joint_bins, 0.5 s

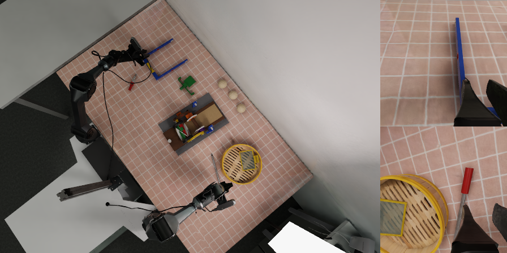R joints -6 103 -80 -11 63 104, 375 -383 123, 13 -18 -97, -95 27 -18, 33. L joints 28 126 -84 -77 28 95, 537 469 57, 77 -9 -63, -9 -100 4, 25. Camera 341 -178 1400, 9 11 -99, 78 -63 0

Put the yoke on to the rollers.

129 127 129 126 128 129 85 129 128 130 121 124 141 60
